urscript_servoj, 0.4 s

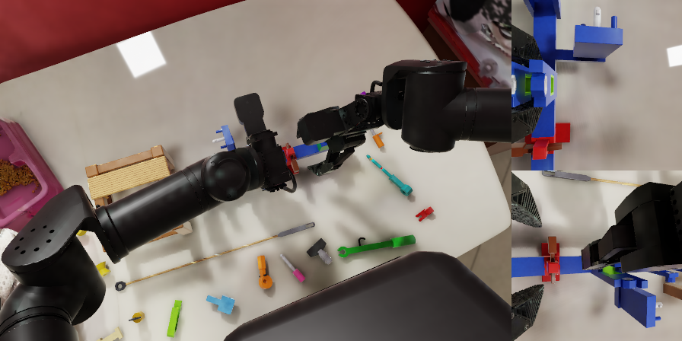R joints -55 -61 86 -116 -23 37 32, 364 -154 127, 9 41 -91, 100 -3 9, 69. L joints -56 16 -93 -88 124 9 73, 384 -50 89, 26 -1 -96, -3 -100 0, 36. Camera 168 29 942, 23 -8 -97, -33 -94 0
servoj([-0.9650, -1.0612, 1.5011, -2.0235, -0.3945, 0.6427, 0.5575]) # right
rq_move(70) # right
servoj([-0.9858, 0.2807, -1.6293, -1.5366, 2.1673, 0.1600, 1.2756]) # left
rq_move(158) # left

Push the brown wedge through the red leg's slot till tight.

servoj([-0.9670, -1.0624, 1.5018, -2.0235, -0.3963, 0.6427, 0.5585]) # right
rq_move(68) # right
servoj([-0.9805, 0.3223, -1.6265, -1.5850, 2.1602, 0.1511, 1.2655]) # left
rq_move(255) # left
